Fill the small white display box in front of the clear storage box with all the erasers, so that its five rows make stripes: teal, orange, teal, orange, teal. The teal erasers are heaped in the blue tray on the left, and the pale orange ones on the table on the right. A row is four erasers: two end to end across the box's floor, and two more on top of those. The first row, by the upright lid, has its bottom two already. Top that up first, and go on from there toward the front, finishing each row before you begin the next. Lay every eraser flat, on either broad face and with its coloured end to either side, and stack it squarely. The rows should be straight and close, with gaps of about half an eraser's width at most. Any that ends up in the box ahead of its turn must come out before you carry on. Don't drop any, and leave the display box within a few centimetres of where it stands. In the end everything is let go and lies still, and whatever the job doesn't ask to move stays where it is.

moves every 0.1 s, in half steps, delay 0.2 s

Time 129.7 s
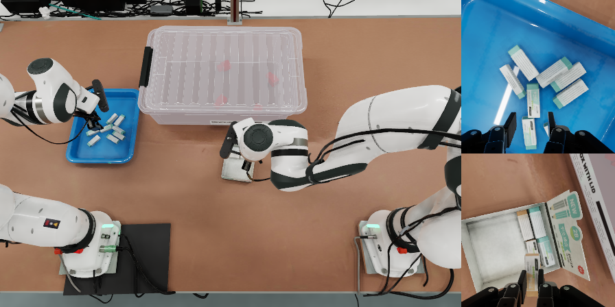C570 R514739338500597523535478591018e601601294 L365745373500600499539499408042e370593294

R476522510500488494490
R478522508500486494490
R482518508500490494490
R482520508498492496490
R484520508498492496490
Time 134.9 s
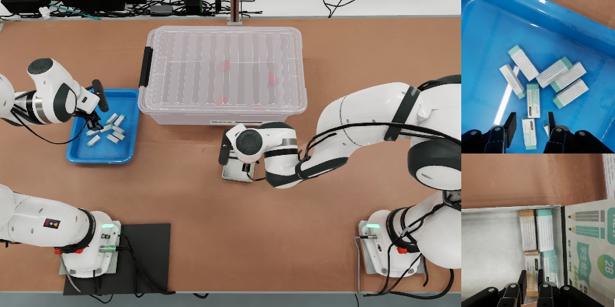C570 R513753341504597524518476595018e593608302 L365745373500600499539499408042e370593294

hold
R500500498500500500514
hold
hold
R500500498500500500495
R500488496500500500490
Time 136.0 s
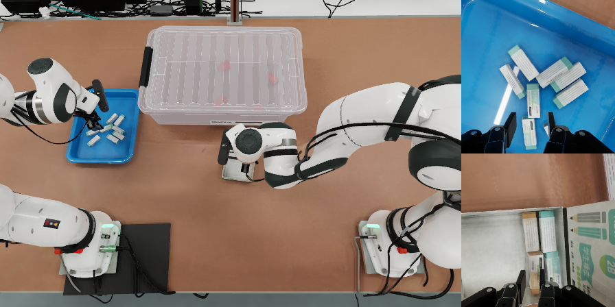C570 R512751340503597522520478595021e594607301 L365745373500600499539499408042e370593294

R608430484492480494500
R598450486494484494500
R600460484494482496500
R596464482494480498500
R604464480492476498500
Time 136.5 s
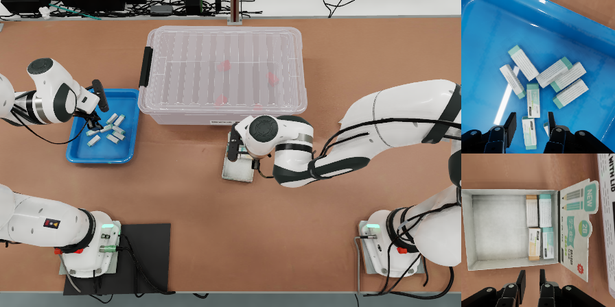C570 R521740338502599517514483598021e604599295 L365745373500600499539499408042e370593294

R588466486494480498500
R592466494496478500500
R596468500494478500500
R604472502494476500500
R588474504496480500500
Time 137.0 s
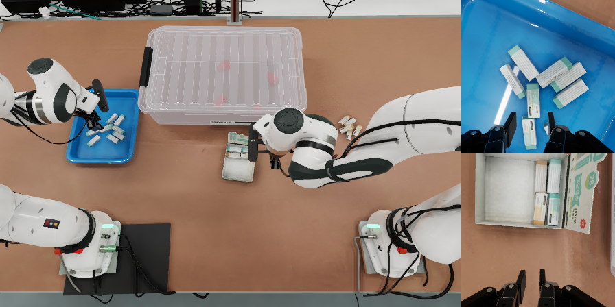C570 R536737336502600510504490599021e613594289 L365745373500600499539499408042e370593294

R590476512496478500520
R592478516496478502520
R600480522494476502519
R586480520496480502505
R586482522498480502500
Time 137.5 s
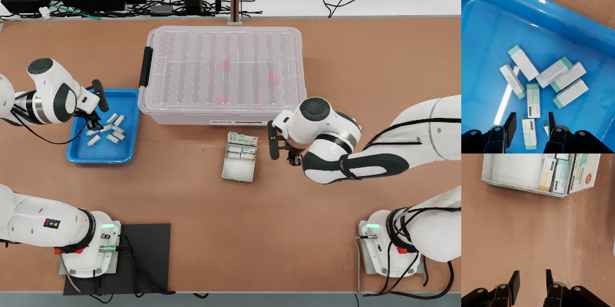C570 R551736337501600503493497600039e620591282 L365745373500600499539499408042e370593294

R588484522498478502500
R594486526496476502500
R580486522498480502500
R580486524500480500500
R582486526500478500500
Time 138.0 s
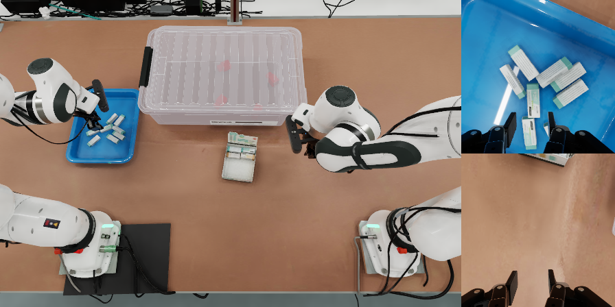C570 R566736343500600499483501599042e625590280 L365745373500600499539499408042e370593294

R588488530502476500500
R576488524502480500500
R578488528502478502500
R580490532504476502500
R590492538504474502500
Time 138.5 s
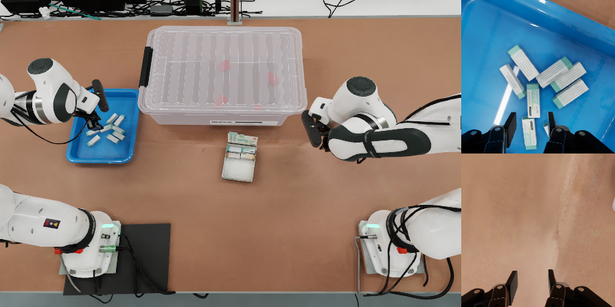C570 R580737348500600498474502597042e628590280 L365745373500600499539499408042e370593294

R576490530504478500500
R578492532504478500500
R578494534504474498500
R584496538504472498500
R592500540502470498500
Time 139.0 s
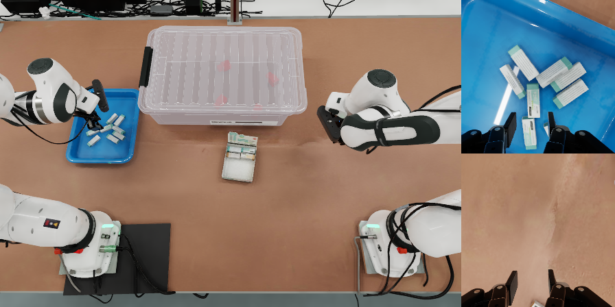C570 R594738355498600498465501594042e630590281 L365745373500600499539499408042e370593294

R596504544502468498500
R576506536502472498500
R572510536502468498500
R568514538500466498500
R568518540500462498500
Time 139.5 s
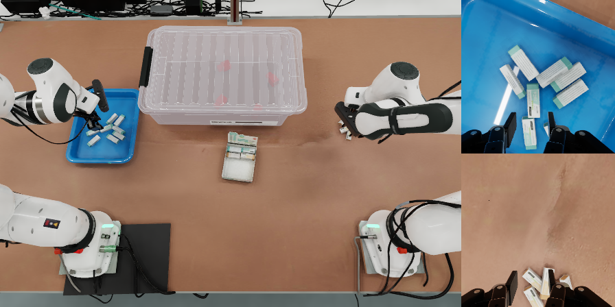C570 R609738362497600499452500588042e633590282 L365745373500600499539499408042e370593294

R568518542500462498500
R562520542500460498500
R554520538500462498500
R536514530498470498500
R530514526498472498500
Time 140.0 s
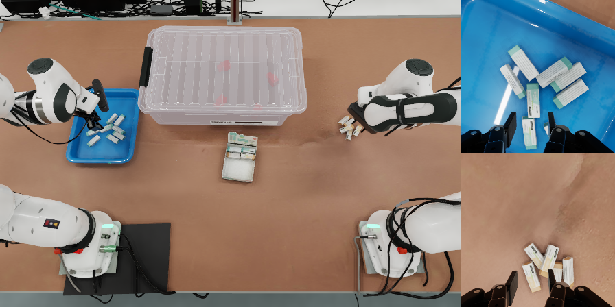C570 R620741367497600499436499577042e634590287 L365745373500600499539499408042e370593294

R524512524500472500500
R522512522500474500500
R522512520500474500500
R520514520498476500500
R518514520498474500500
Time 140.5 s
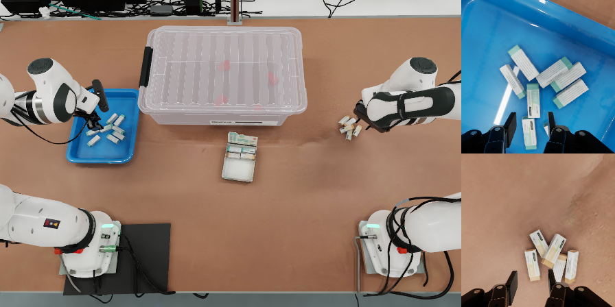C570 R625743369498600499426499567042e633591291 L365745373500600499539499408042e370593294

R516516518500478500500
R514520516500480500500
R510518514500484500500
R508512512498488500500
R506508512498490500500
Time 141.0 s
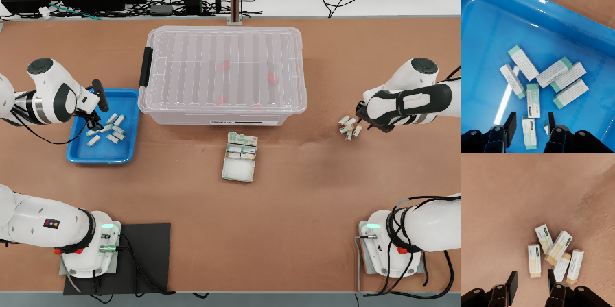C570 R628745371498600499419499558042e633592294 L365745373500600499539499408042e370593294

R504502512500492500500
R504502512500492500500
R504500510500494500500
R504502510
R504502506
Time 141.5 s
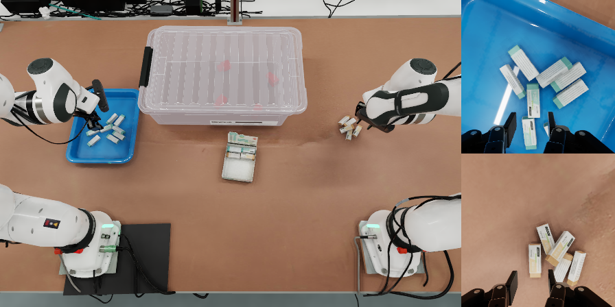C570 R628746371498600499417499556042e632593296 L365745373500600499539499408042e370593294

R502502502
hold
hold
hold
hold
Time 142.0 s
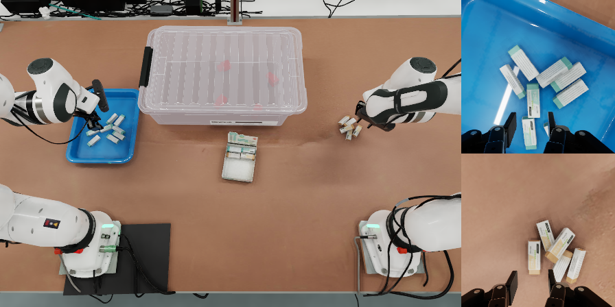C570 R629747372498600498416499554042e632593297 L365745373500600499539499408042e370593294

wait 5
R502510504502502500488
R502520510504502498488
R504522510504502498490
R504528512506502498500
R502530510504502498500
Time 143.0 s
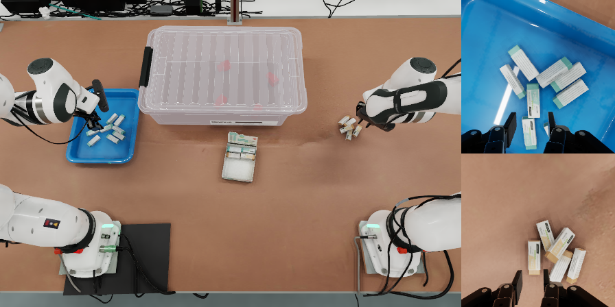C570 R629747373498600499416499555030e632593297 L365745373500600499539499408042e370593294

R502528510
R500528508504502498500
R498526508
R496522508
R494520504
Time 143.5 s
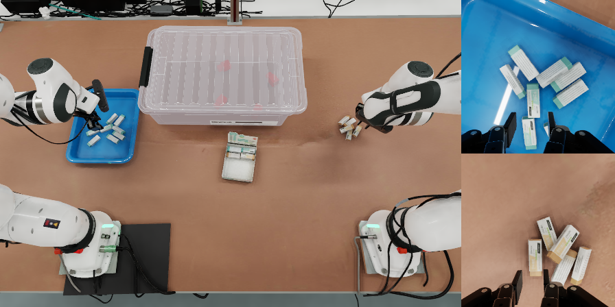C570 R630751373499600500417499556030e631595301 L365745373500600499539499408042e370593294

R492520502502500498500
R492516502
R492512504
R492510506
R492508506
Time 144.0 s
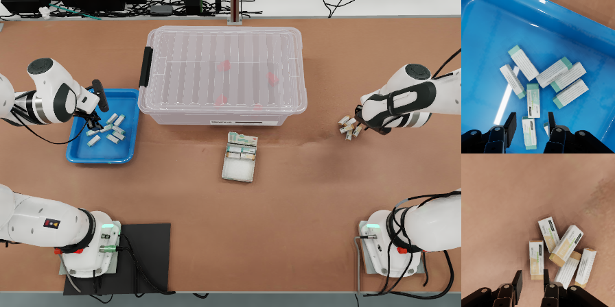C570 R630753372500600499418500557030e630596303 L365745373500600499539499408042e370593294

R492506508
R492506508
R492506506
R494506502
R498504502
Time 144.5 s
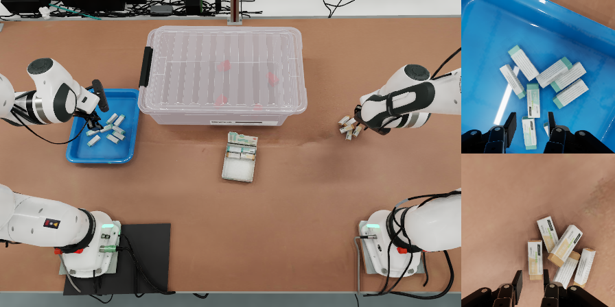C570 R630754373500600500417500556030e630596304 L365745373500600499539499408042e370593294

hold
hold
hold
hold
hold
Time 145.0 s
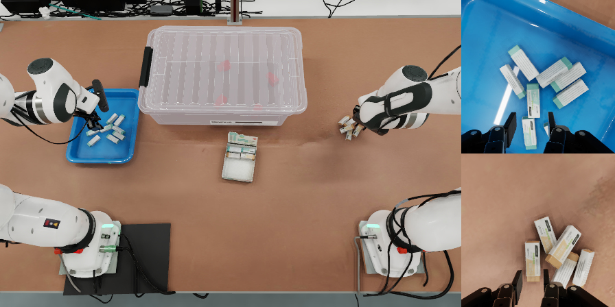C570 R629755373500600501418500557030e629596305 L365745373500600499539499408042e370593294

hold
R500502498
R500504500
R500508500
R500512500
R500514500
R500516500
R502512500
R502508502
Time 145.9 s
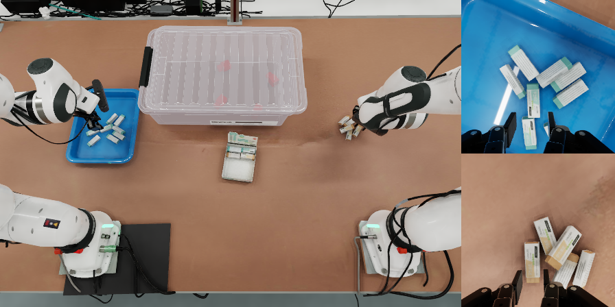C570 R629756373500600501418500557030e629597305 L365745373500600499539499408042e370593294

R502504502
hold
hold
hold
hold
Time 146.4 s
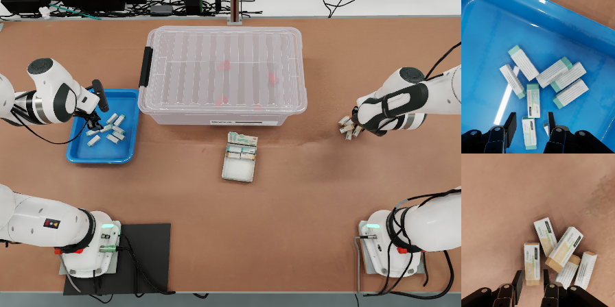C570 R629757373500600501418500557030e629597307 L365745373500600499539499408042e370593294

hold
hold
hold
hold
hold
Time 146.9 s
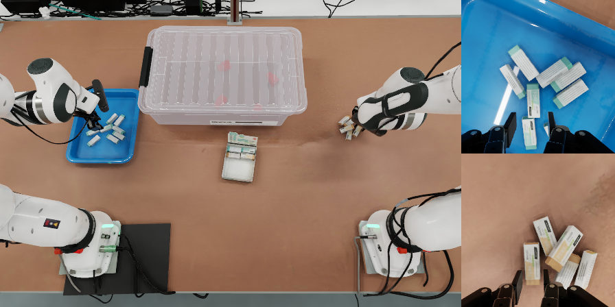C570 R629757373500600501418500558030e629597307 L365745373500600499539499408042e370593294

R500500500500498498470
R500500500500498498470
R500500500500500498473
R500500500500500498482
R500500500500500498482
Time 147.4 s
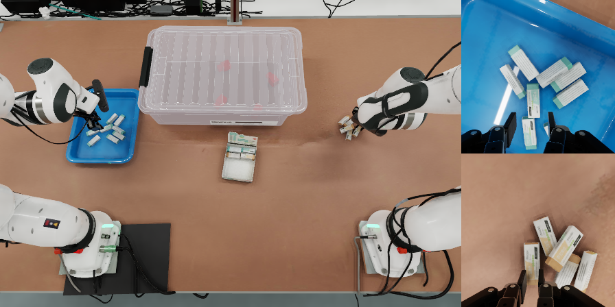C570 R629757373500600501418500557018e629597307 L365745373500600499539499408042e370593294

R500500500500500498482
R502476500
R502452500
R480416484500506500490
R454384466498510502490
R428392446498514504490
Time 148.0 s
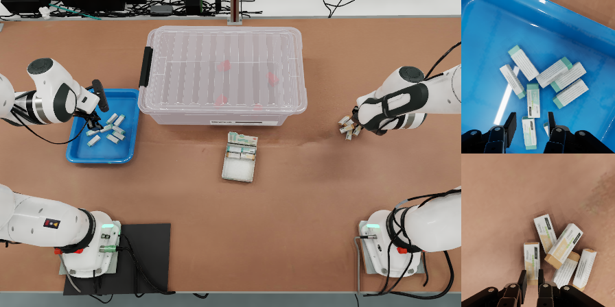C570 R629756374502600501417501556018e629597305 L365745373500600499539499408042e370593294

R416414432500518506490
R414444418500520504490
R436470426498516502490
R438480428498516502490
R436482432498516502490
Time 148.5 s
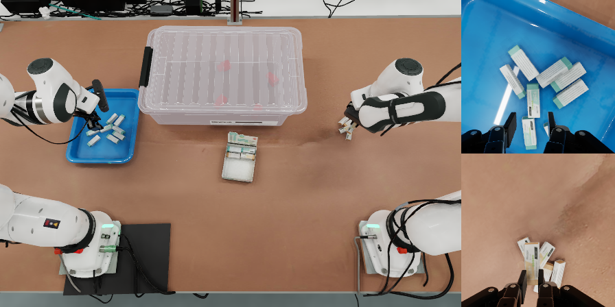C570 R617743369501600501422500562018e631592292 L365745373500600499539499408042e370593294

R428480430498520502490
R440478440498516502490
R436476436498518502490
R436474434498520502490
R428474428498522502490
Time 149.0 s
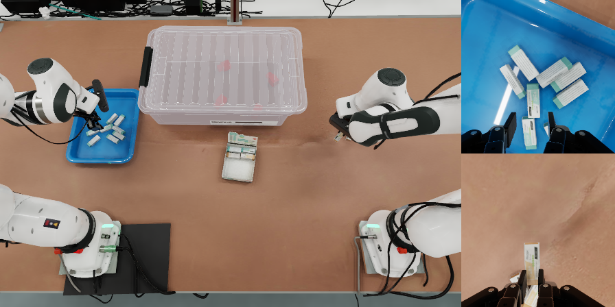C570 R604743361501600500427501568018e630591287 L365745373500600499539499408042e370593294

R440476436498518502490
R440476436500518502490
R438476436500520502490
R430476430498524502490
R444476438498520502490
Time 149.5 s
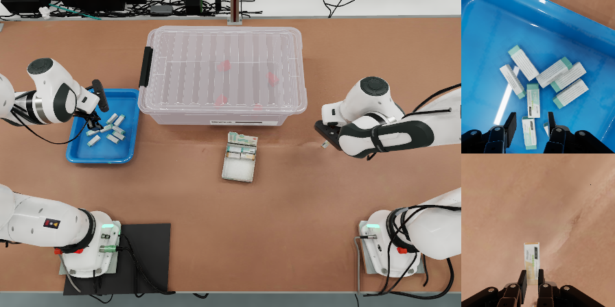C570 R591742353501600500433501574018e628590284 L365745373500600499539499408042e370593294

R442476440498520502490
R440476442498520502490
R432476440500522502490
R444476450500518502490
R438476454498520502490
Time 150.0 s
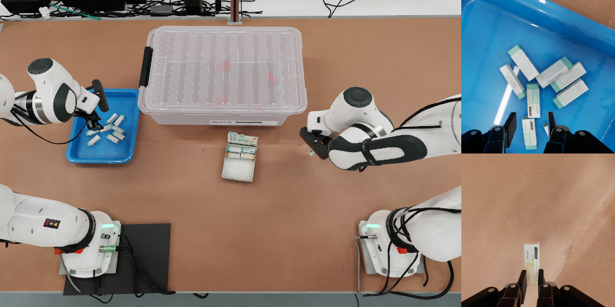C570 R578742344500600500441500581018e626590282 L365745373500600499539499408042e370593294

R432476456498522500490
R422476456498524500490
R434480462498518500490
R430486464496518500490
R428492466496520500490
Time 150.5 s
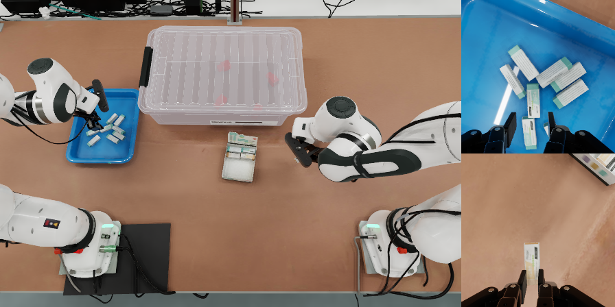C570 R564740337499600501449499586018e624590280 L365745373500600499539499408042e370593294

R416496466496522498490
R430500472494520498490
R424500478496518496490
R422500486498520496490
R412500488498520496490
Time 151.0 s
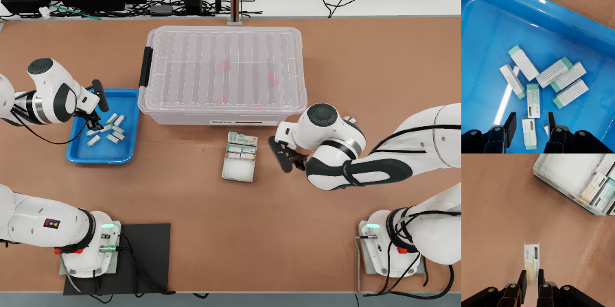C570 R550738331498600501458498591018e620591281 L365745373500600499539499408042e370593294

R428500490498516496490
R426502498500518496490
R422500508502520496490
R420500510504522496490
R418500516504524494490
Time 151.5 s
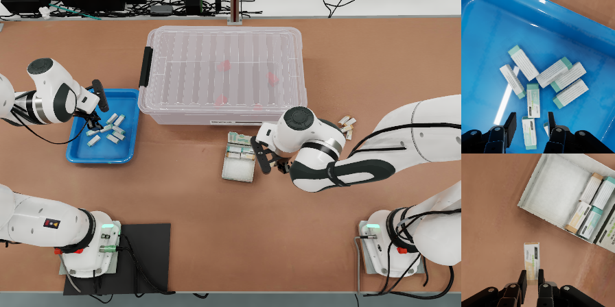C570 R536738329498600502467498594018e613594286 L365745373500600499539499408042e370593294

R418502520504528494490
R420502526506530496490
R420504532508532496490
R428508534508532496490
R432510532510532496490
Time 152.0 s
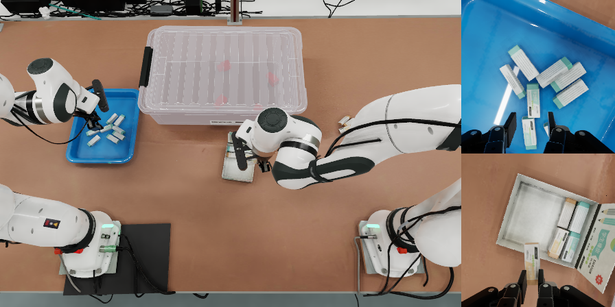C570 R520738332499600506481494598018e606598292 L365745373500600499539499408042e370593294

R440512530510532496490
R448512526510532496490
R466506518508524496490
R472506518508524498490
R478504516508524498490
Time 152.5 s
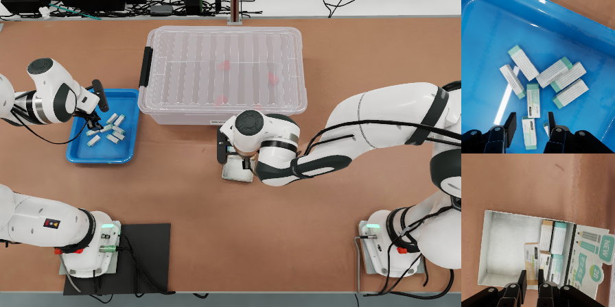C570 R509740337501599512499488599018e597603297 L365745373500600499539499408042e370593294

R484502516508522498490
R486504512508520498490
R488506512508520498490
R490508510508522498490
R492510510506520498490
